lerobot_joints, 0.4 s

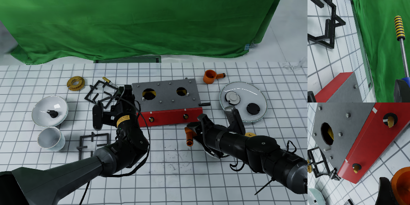R joints 23 88 -36 83 9 -9, 315 -106 97, 51 49 -71, -55 -45 -70, 36. L joints -46 107 -57 -81 -57 -26, 418 120 152, 92 22 -33, 38 -21 90, 14. Camera 89 18 676, 49 1 -87, 1 -100 0
{"right_j1.pos": 22.8, "right_j2.pos": 88.0, "right_j3.pos": -36.5, "right_j4.pos": 83.0, "right_j5.pos": 8.8, "right_j6.pos": -8.7, "right_grip.pos": 36, "left_j1.pos": -46.2, "left_j2.pos": 106.5, "left_j3.pos": -57.1, "left_j4.pos": -81.5, "left_j5.pos": -56.7, "left_j6.pos": -26.1, "left_grip.pos": 14}

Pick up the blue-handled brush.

{"right_j1.pos": 42.0, "right_j2.pos": 94.8, "right_j3.pos": -42.2, "right_j4.pos": 79.8, "right_j5.pos": -21.1, "right_j6.pos": -26.6, "right_grip.pos": 0, "left_j1.pos": -46.2, "left_j2.pos": 106.5, "left_j3.pos": -57.1, "left_j4.pos": -81.5, "left_j5.pos": -56.7, "left_j6.pos": -26.1, "left_grip.pos": 0}
